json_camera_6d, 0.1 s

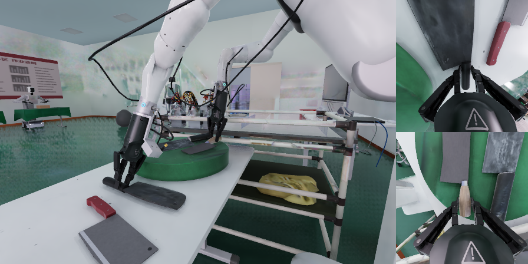R 80 37 930, -15 99 -3, -68 -8 73, 35. L -256 177 620, -29 96 -4, -50 -19 -84, 31. Camera 306, -2 -98 -19
{"right": {"position": [0.080, 0.037, 0.930], "rotation": [-0.721, -0.135, -0.680, -0.676, -0.079, 0.733], "gripper": 0.035}, "left": {"position": [-0.256, 0.177, 0.620], "rotation": [0.812, 0.228, -0.538, -0.505, -0.190, -0.842], "gripper": 0.031}}

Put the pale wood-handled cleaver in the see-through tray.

{"right": {"position": [0.077, 0.017, 0.926], "rotation": [-0.721, -0.143, -0.678, -0.674, -0.081, 0.734], "gripper": 0.000}, "left": {"position": [-0.256, 0.177, 0.620], "rotation": [0.812, 0.228, -0.538, -0.505, -0.190, -0.842], "gripper": 0.000}}
